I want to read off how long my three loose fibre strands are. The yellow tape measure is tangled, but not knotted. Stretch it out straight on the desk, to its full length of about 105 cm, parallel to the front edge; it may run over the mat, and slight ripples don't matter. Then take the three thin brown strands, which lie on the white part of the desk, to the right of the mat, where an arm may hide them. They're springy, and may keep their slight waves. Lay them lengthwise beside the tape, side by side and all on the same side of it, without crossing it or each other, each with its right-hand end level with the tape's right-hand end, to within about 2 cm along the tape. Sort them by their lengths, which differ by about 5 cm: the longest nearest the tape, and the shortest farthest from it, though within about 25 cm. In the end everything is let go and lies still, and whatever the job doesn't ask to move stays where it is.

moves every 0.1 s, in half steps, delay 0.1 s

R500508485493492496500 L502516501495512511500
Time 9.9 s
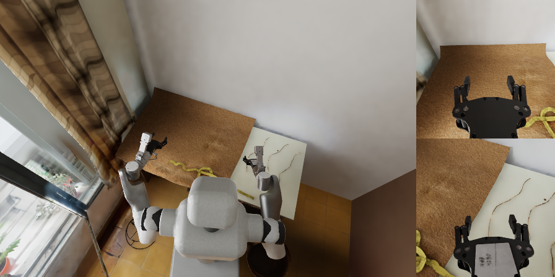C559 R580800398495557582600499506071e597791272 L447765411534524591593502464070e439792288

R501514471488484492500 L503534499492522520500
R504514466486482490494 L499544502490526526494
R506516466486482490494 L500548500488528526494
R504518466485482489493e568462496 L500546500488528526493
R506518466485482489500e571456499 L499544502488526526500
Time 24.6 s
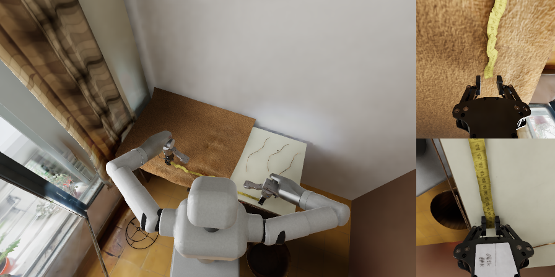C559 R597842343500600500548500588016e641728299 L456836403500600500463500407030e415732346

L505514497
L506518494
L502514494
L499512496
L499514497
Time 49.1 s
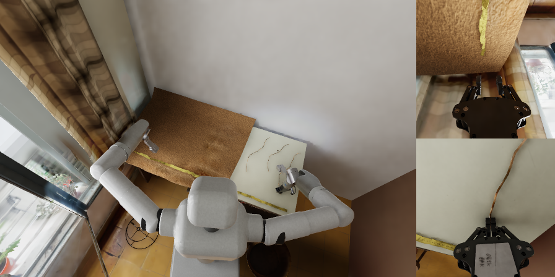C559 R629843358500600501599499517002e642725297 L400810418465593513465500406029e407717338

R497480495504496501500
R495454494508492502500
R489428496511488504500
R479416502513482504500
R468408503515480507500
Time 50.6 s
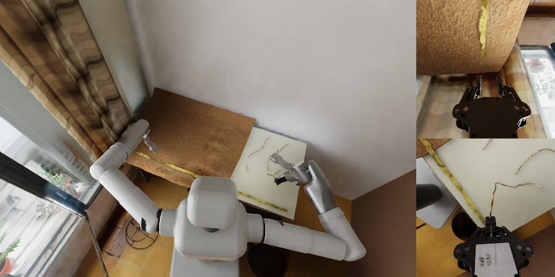C559 R604786358481595524577500563002e643725270 L400810418465593513465500406029e407717338

R416444520508480509500
R420456521506482508500
R430468522505486504500
R438478517503488503500
R436480518503490503500
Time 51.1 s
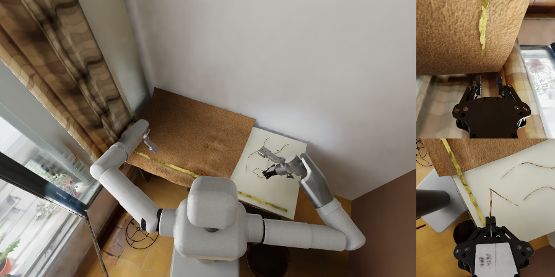C559 R585776363470592525567502574002e643722279 L400810418465593513465500406029e407717338

R433480519503490503500
R438480518504488501500
R437482520503488503500
R435482522505488506500
R439484521505488506500
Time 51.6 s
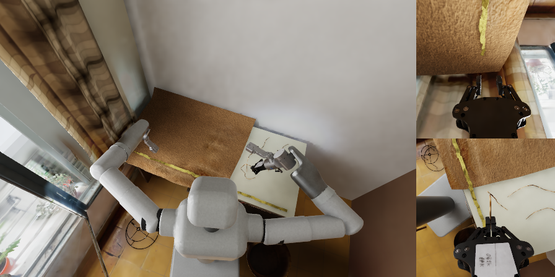C559 R568771368464590525560502580002e642717292 L400810418465593513465500406029e407717338

R439486521503490505500
R435484522503490505500
R435484520505488504500
R437484520505488504500e479464548
R435484522503488505500e474460549
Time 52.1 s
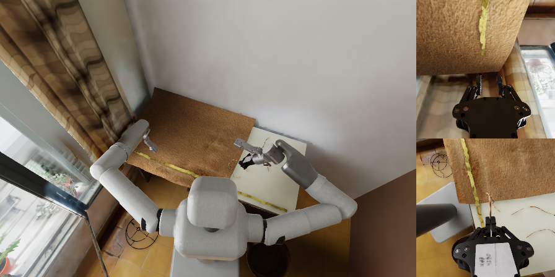C559 R552767373456587524551502586002e638713304 L400810418465593513465500406029e407717338

R441484522503490503500
R439484521505490504500
R437484520505488506500
R442486520503488505500
R463492512501494503500e478474525
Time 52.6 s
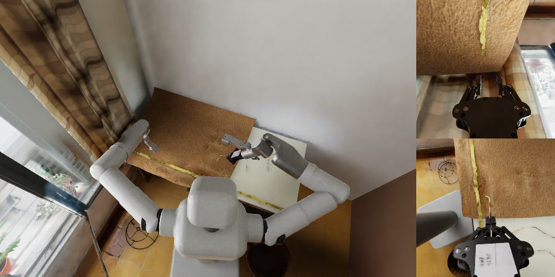C559 R536763378451584523543501590002e632706315 L400810418465593513465500407029e407717338

R470492510501496503500e480472517
R475492513502496501500
R474492511502494501500
R477494507
R481496507502498501500
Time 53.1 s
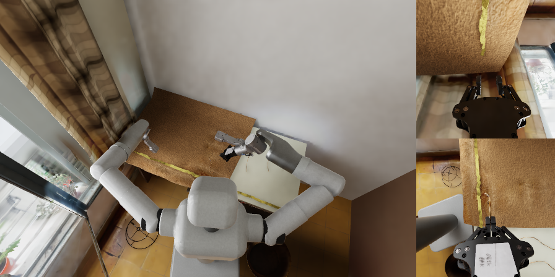C559 R529761380448583522539500592002e628702320 L400810418465593513465500407029e407717338

R484496505501498503500
R486496504e489482503
R488496505502498501500e488478505
R489498507503496499500
R492498506
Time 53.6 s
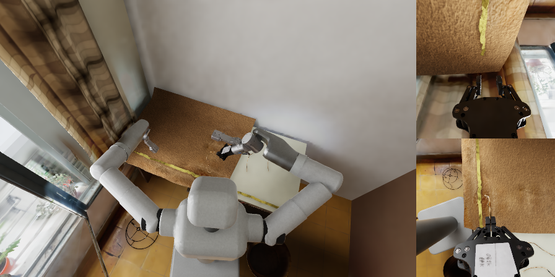C559 R525760381447582521537499593002e625700322 L400810418465593513465500407029e407717338

R497500503
hold
hold
hold
hold
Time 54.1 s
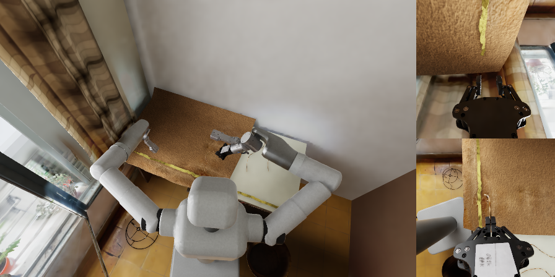C559 R524760382447582521536499593002e625699322 L400810418465593513465500407029e407717338

R525518493497502497500
R546536485496502492500
R556542482496502492500
R555540479496502492500
R557542478494502492500
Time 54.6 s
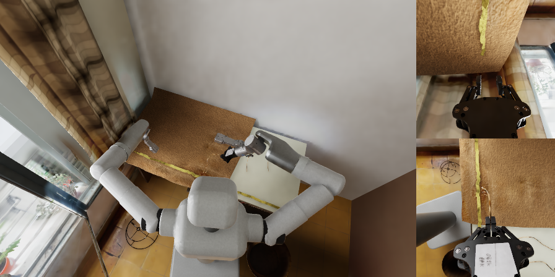C559 R534767379451585520537499593002e629701319 L400810418465593513465500407029e407717338

R553540479494502492500
R554540481496504492500
R557542480497502491500
R553540479494502492500
R553540479494502492500
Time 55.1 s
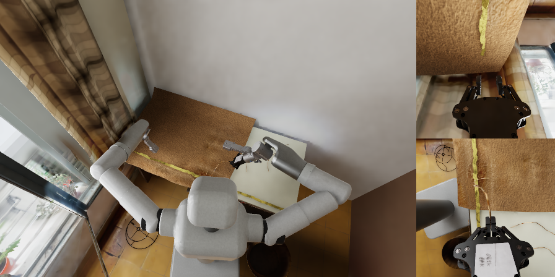C559 R547778374458589517539500592002e634705312 L400810418465593513465500407029e407717338

R557542478497502491500
R553540479496504492500
R553540479494504492500
R557542478494502492500e513506473
R553540479496502492500
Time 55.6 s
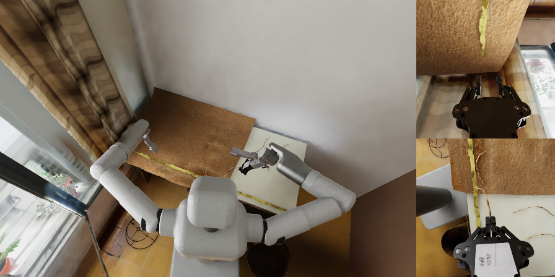C559 R561788370466593515540500592002e637708305 L400810418465593513465500407029e407717338

R553540479496502492500
R553542477494502492500
R551540478496502492500
R552540481496502492500
R553542479494504492500
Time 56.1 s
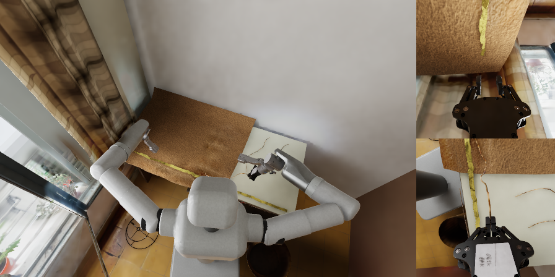C559 R574798365473596512541500591002e640711299 L400810418465593513465500407029e407717338

R552538481496504492500e513536471
R553540479496502492500e512540468
R553544477494504494500
R550540480494504494500
R552540481496504492500
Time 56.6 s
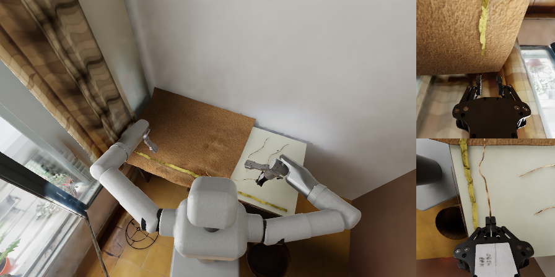C559 R588808360481598509543500590002e642717293 L400810418465593513465500407029e407717338

R557544478496504492500
R553542477494504492500e506526475
R553542477494502492500e505526478
R553544477496502492500
R553542479496504492500
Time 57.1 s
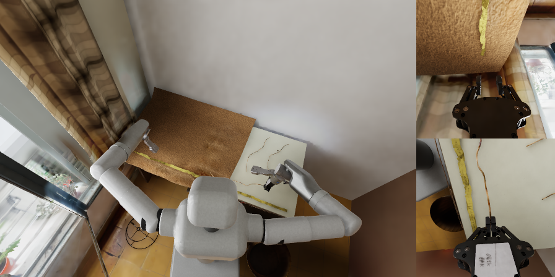C559 R601818356488599506544499590002e643721288 L400810418465593513465500407029e407717338

R553542477494504492500
R557544478495504490500
R555542477494504492500
R555540477494502492500
R560542477495504490500
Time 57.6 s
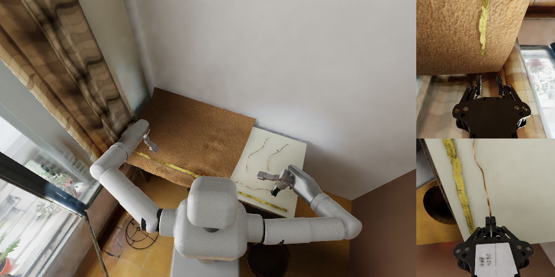C559 R615828352496600503546500589002e643723286 L400810418465593513465500407029e407717338

R549536477495504490500e500514492
R547534477497502495500e501516484
R547534477
R556534473
R558532476
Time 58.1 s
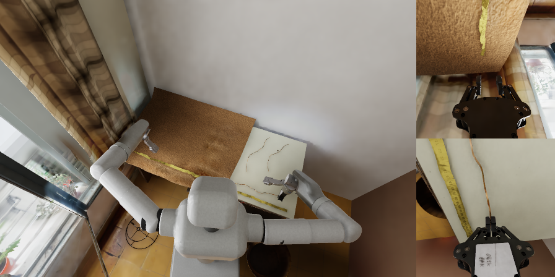C559 R627837347499600501547499588002e644725284 L400810418465593513465500407029e407717338

R551528478
R542522479
R532516485
R528514485
R518504491498500499520
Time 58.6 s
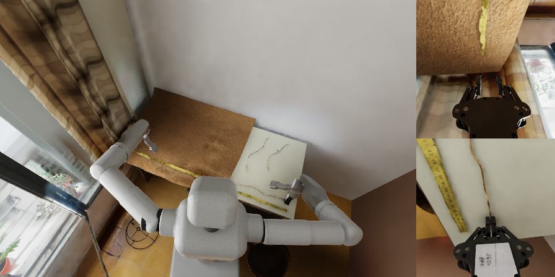C559 R636842343499600501547499588002e644725282 L400810418465593513465500407029e407717338

R508496494498500499520
R503492499500500500515
R502490501
R485470514502508501500
R468452530502516501500
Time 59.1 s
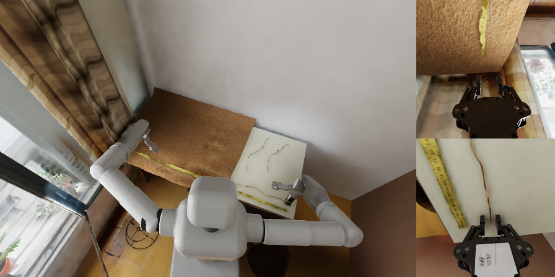C559 R636839343500600500549500587020e644725282 L400810418465593513465500407029e407717338

R450462547506522502500
R444482552506524502500
R449492543502520501500
R449494543501520503500
R446494546503522503500
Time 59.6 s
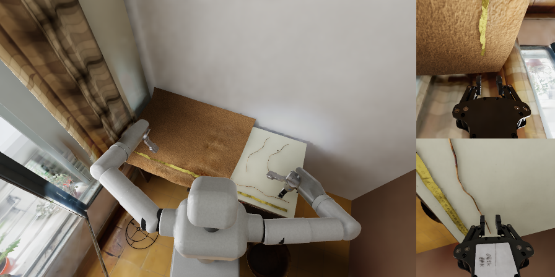C559 R624834354498600503567499574020e643725288 L400810418465593513465500407029e407717338

R453494544502520501500e494516538
R453494542502520501500e493520537
R446498546503524503500
R452498542502520501500
R452496542502520501500
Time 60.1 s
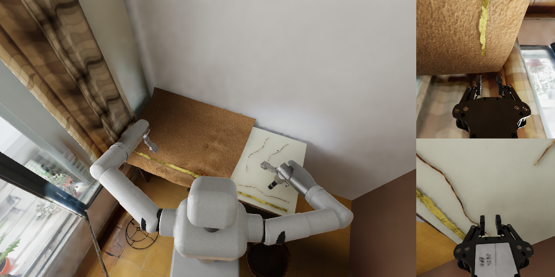C559 R612833365498600505581498559020e641729299 L400810418465593513465500407029e407717338

R446494546502524501500
R451494543502522501500
R451496543503520503500
R448496545503524503500e479506548
R452496542502522501500e478498550
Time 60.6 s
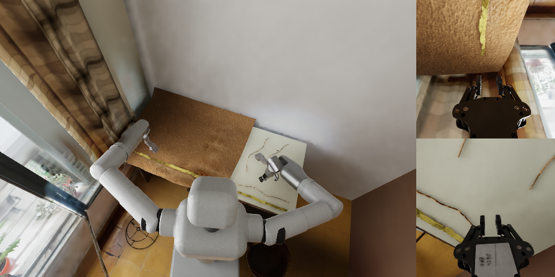C559 R599831376498600507592499539020e637733309 L400810418465593513465500407029e407717338

R455492545503520499500
R454494547504522501500
R455494545504520501500
R473494527502510501500
R478494523502508501500
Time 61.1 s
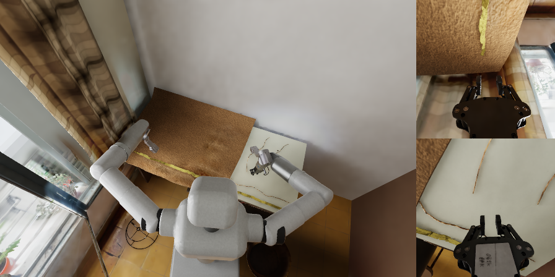C559 R588830385499600509597499524020e631733320 L400810418465593513465500407029e407717338

R480496523502512501500e483488526
R476496524502510501500e483488526
R486496519503508499500
R488498513500506500500
R488498511500506500500
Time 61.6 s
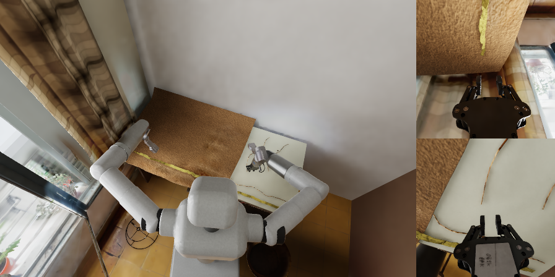C559 R584830389499599510599500515020e628733325 L400810418465593513465500407029e407717338

R490498512
R488498511502506501500
R488498511502506501500
R491498510
R496498505
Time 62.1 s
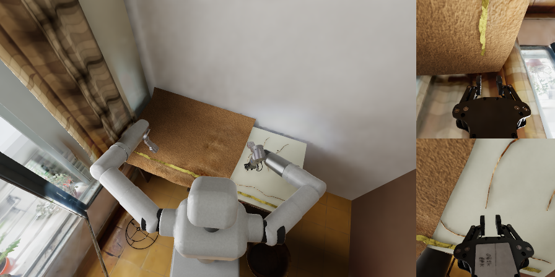C559 R581829392499599511599500511020e626733327 L400810418465593513465500407029e407717338

hold
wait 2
R500516508494506500500
R498534514488510498500
R495544515488510498500
R496546511488508498500
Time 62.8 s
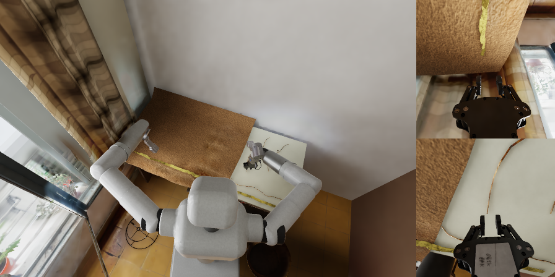C559 R580834394500600505600500505020e622735331 L400810418465593513465500407029e407717338

R498540506490504499500
R499532502494500500500e483530507
R501524498e492526498
R499518497
R499514497500500500493
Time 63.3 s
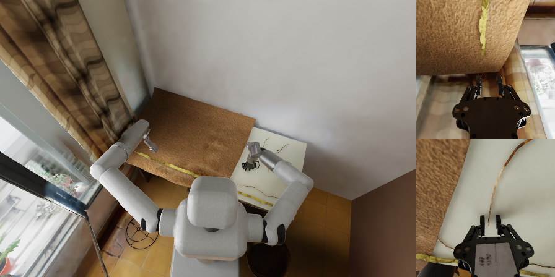C559 R580841395500600500600500504020e617741334 L400810418465593513465500407029e407717338

R500510500500500500493
R500510500500500500490
R500510500500500500494
R498508499500500500489
R497508497500500500493
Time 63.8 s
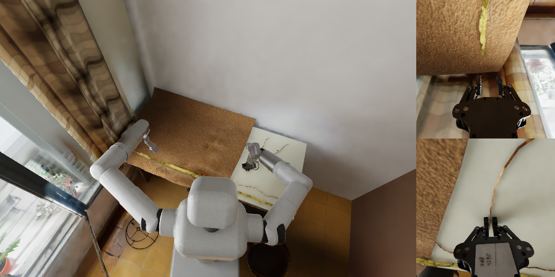C559 R581843395500600501600500503002e616742334 L400810418465593513465500407029e407717338

R499506497
R499506497
R499504497e499514496
R499504497e499514496
R497480497504496501500
R497454495508494500500
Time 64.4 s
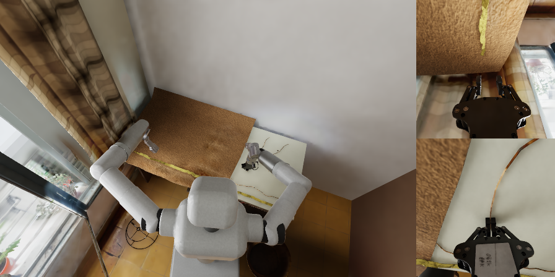C559 R580843395500600501600500505002e618742333 L400810418465593513465500407029e407717338

R487436500513484504500
R477434501514476509500
R468430496515470511500
R459426496515466511500
R456424495515466511500
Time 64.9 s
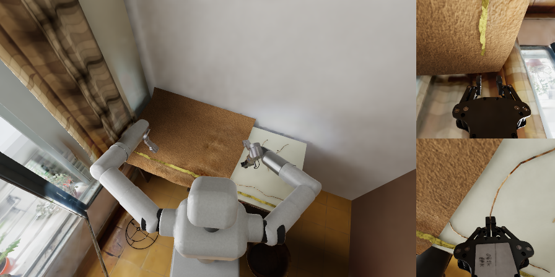C559 R573826394492599512596504527002e625737328 L400810418465593513465500407029e407717338

R456424495515466511500
R458424493515466511500
R458424495517466512500
R458424495517466512500e517462484
R458424493515466511500e514454488
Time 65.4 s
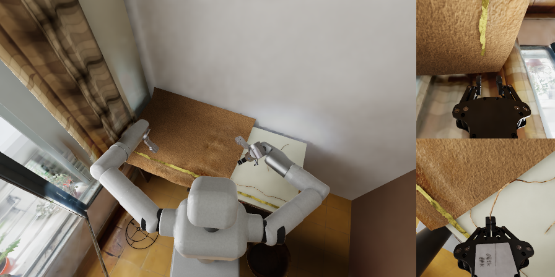C559 R561808393476595521583509556002e630731323 L400810418465593513465500407029e407717338

R462424494516466509500
R462426494516466509500
R460426494515466511500
R459424496515466511500
R459424496515466511500e502454492
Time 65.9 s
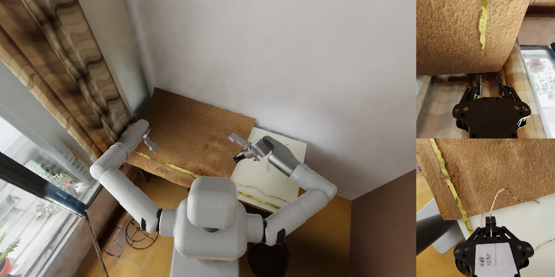C559 R550789391460589523560506579002e632722320 L400810418465593513465500407029e407717338

R459426496516466509500e500454494
R464428495517466507500
R458426493515466511500
R474458496510480507500
R496488501504496501500
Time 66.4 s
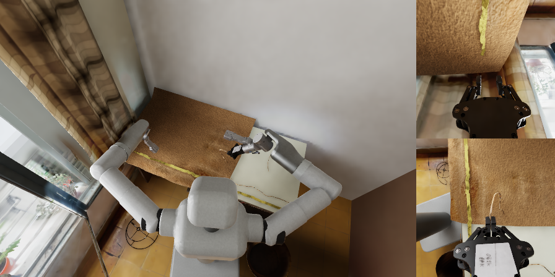C559 R540772390446581521536500593002e632715320 L400810418465593513465500407029e407717338

hold
hold
hold
hold
hold
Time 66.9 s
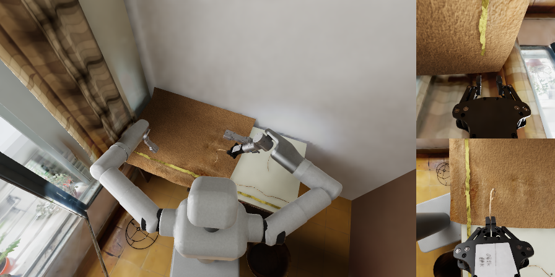C559 R541772390446582521537500593002e632715320 L400810418465593513465500407029e407717338

hold
hold
hold
R523516493497500495500
R548534486497502491500
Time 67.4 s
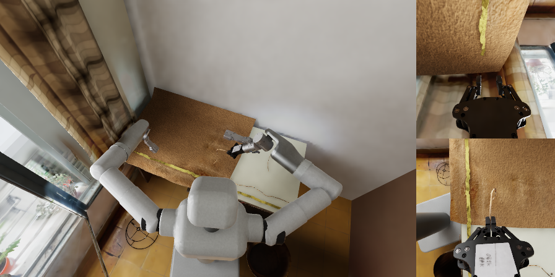C559 R542773389447582521536500593002e632715318 L400810418465593513465500407029e407717338

R553538485497502491500
R551538482495502490500
R553538483495502490500
R551536484496502492500
R551536482496502492500
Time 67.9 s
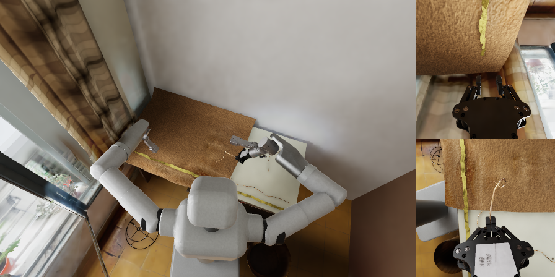C559 R556783385455587519538500592002e636716313 L400810418465593513465500407029e407717338

R556540482495502490500
R551536484495502490500
R551536484495502490500
R555538484495502490500
R551536482496502492500
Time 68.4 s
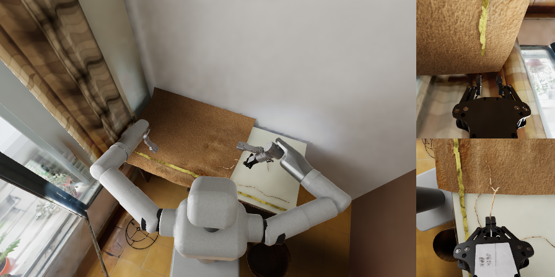C559 R569793381463592515540500592002e638717307 L400810418465593513465500407029e407717338

R551536484496504492500
R556540482495502490500
R551538482495502490500
R553538483495504490500
R556542482495502490500
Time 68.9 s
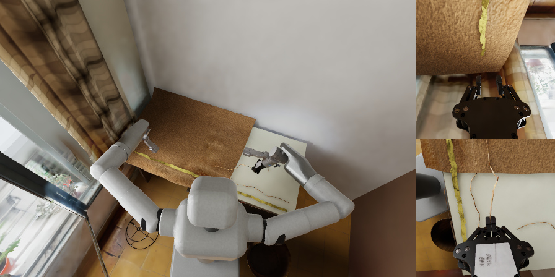C559 R582801377471595513542500591002e640718303 L400810418465593513465500407029e407717338

R553540483494502492500
R553538483494502492500
R558540482495504490500
R553538483495504490500e505516485
R553540483495502490500e504518487
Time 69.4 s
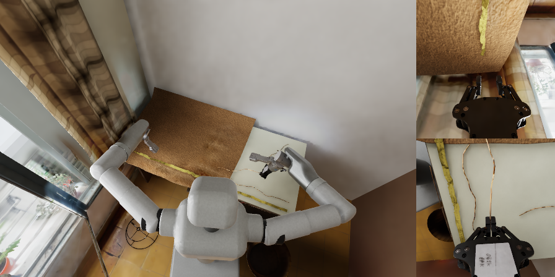C559 R596811373480597510543500590002e641720299 L400810418465593513465500407029e407717338

R556542482495502490500
R551538482496504492500
R552538481494504492500
R558542480495502490500
R554538481495502490500
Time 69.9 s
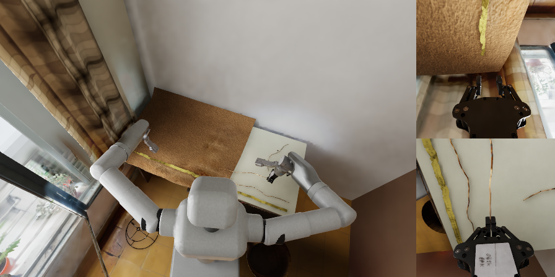C559 R609820369488599506545500589002e642723297 L400810418465593513465500407029e407717338

R554538481495502490500
R558540482495502488500
R554538481495504490500
R555538479495504490500
R560540481495502490500
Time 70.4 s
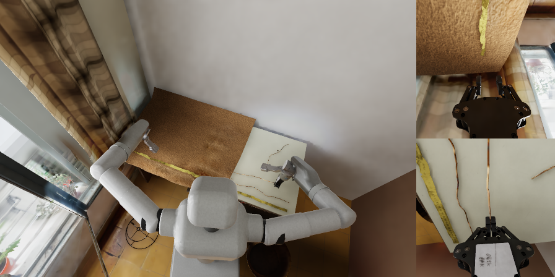C559 R622829365496600503547499588002e642724297 L400810418465593513465500407029e407717338

R547532483494502492500
R542528486
R544528486
R553532479
R555532477
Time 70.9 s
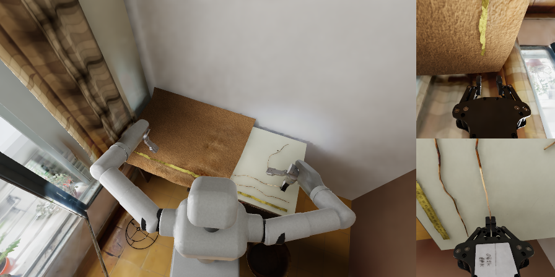C559 R633837361499600501547500588002e642725296 L400810418465593513465500407029e407717338

R548526479
R541520483
R531514489
R526512489
R517504493500500500520
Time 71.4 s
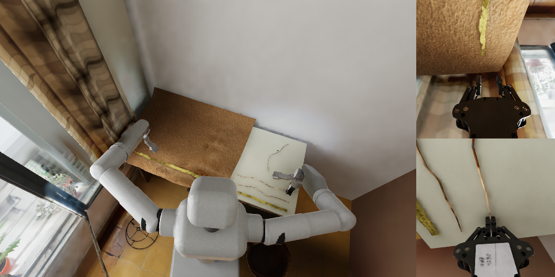C559 R641841358499600501547500588002e642726295 L400810418465593513465500407029e407717338

R508498494500500500520
R503494499501500498515
R500492500
R491472514500508500500
R483452526501518503500
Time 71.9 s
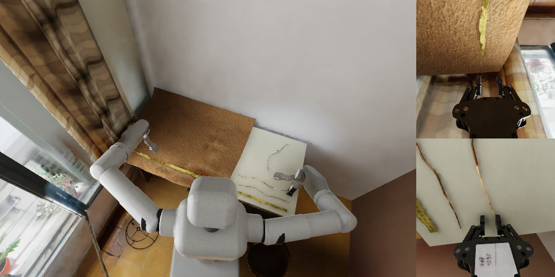C559 R642839357500600500550500587020e642726294 L400810418465593513465500407029e407717338

R468458549505526504500e498504508
R464478556505534504500
R458492556503536503500
R461492557504536501500
R459492558506536502500
